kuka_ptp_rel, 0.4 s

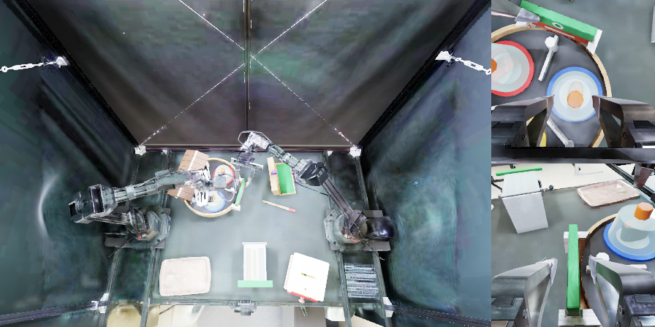R joints -41 53 -45 61 109 -107, 178 24 156, -88 24 -42, 27 96 -2, 33. L joints 24 -14 30 -7 56 21, 116 153 187, 3 -33 -94, -100 -9 0, 45. Camera -221 -1 1245, 42 1 -91, 1 -100 0

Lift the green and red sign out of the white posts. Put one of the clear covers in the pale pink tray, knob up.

R: PTP_REL {A1 0.07, A2 1.37, A3 1.65, A4 -0.84, A5 -1.53, A6 -2.73}
R: GRIP(31.7)
L: PTP_REL {A1 -0.20, A2 0.27, A3 3.62, A4 -0.21, A5 -3.95, A6 0.29}
L: GRIP(44.1)
